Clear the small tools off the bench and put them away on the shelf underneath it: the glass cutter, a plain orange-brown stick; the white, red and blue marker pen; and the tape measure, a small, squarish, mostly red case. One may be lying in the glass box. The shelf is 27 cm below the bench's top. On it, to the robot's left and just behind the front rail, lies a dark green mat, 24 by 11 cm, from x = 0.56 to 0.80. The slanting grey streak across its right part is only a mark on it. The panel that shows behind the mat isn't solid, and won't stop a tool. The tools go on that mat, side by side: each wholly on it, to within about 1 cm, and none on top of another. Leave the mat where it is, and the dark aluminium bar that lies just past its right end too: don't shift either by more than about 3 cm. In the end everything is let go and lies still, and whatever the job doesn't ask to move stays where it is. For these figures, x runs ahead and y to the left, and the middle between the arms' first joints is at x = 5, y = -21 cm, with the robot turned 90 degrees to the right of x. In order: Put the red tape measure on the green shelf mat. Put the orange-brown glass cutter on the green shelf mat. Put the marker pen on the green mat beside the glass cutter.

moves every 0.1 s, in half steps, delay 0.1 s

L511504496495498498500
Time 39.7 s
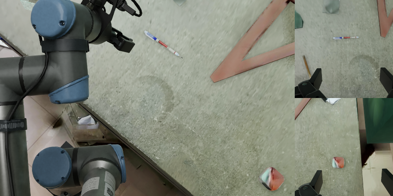C574 R600719255534588534576496435088 L479718356530589536577500436087

L523508492487494498500
L555520480470486492500
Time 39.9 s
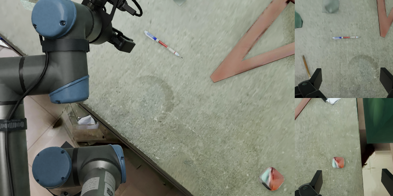C574 R600719255534588534576496435088 L480718355530589534578498437087

L578526472459480489500
L613538459440474483500
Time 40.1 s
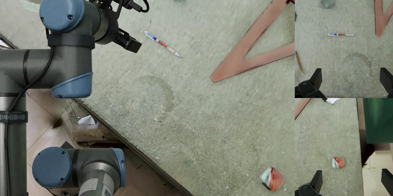C574 R600719255534588534576496435088 L485720353531591527580490441087

L630544454432470481500
L644552446426466482500
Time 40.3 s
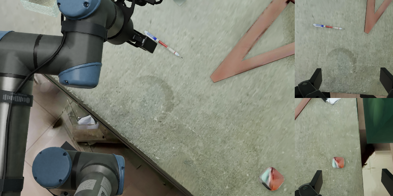C574 R600719255534588534576496435088 L495723350534593512584476451087

L644556442428464483500
L637560434434466489500
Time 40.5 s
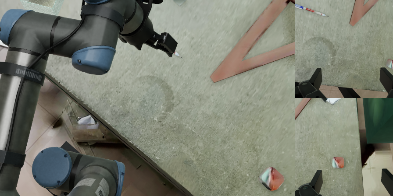C574 R600719255534588534576496435088 L508728345539592494586461468087

L632566428440466491500
L623576421446468498500
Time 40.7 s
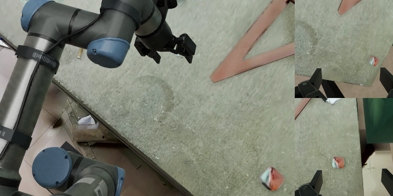C574 R600719255534588534576496435088 L521734339544588480587453486087

L620578421449470499500
L616582416454472503500
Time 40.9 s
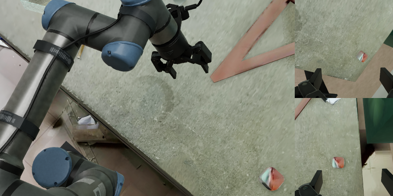C574 R600719255534588534576496435088 L532740332547583470587452503087

L612584414455472505500
L607586410458472507500
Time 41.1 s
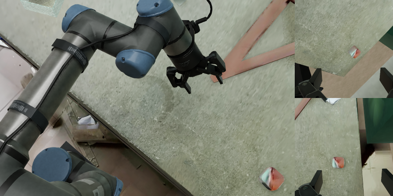C574 R600719255534588534576496435088 L542748324549579463587454518087

L606588411459474509500
L604590407462474510500
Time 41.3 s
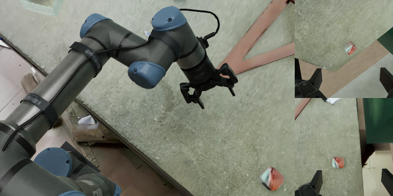C574 R600719255534588534576496435088 L552755316551574457586459531087

L602592408463476512500
L599592407464476513500
